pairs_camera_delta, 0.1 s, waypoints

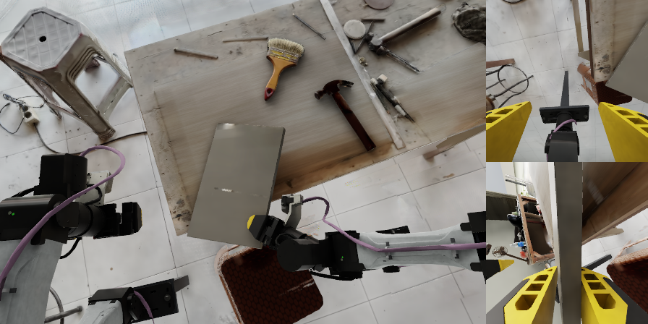R 30 148 729, -71 -25 66, 56 37 74, 24. L -286 128 642, -1 22 97, 99 -12 4, 94. Camera 817, 0 -29 -96

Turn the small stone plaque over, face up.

R: position x=+71 y=-31 z=-27 rotation rx=+0.5 ry=+1.6 rz=-27.9 grip=-20 | L: position x=+0 y=+1 z=+0 rotation rx=+0.5 ry=+0.4 rz=-0.1
